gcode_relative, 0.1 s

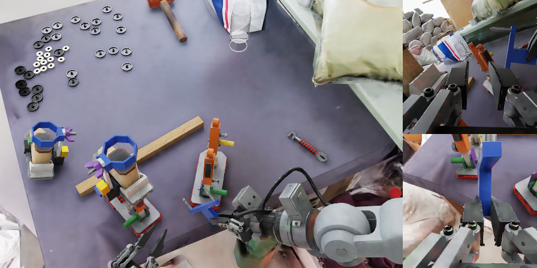R 413 -120 151, 60 54 -60, 51 -83 -24, 11. L 413 6 219, 59 -81 1, -70 -51 -50, 24. Camera 107 52 1030, 50 -23 -84, -42 -91 0

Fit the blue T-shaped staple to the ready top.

T1 G91 G1 X-0.2 Y18.0 Z5.1 A0.7 B0.4 C2.8 S0.0
T2 G91 G1 X0.0 Y0.0 Z0.0 A0.0 B0.0 C0.0 S22.9
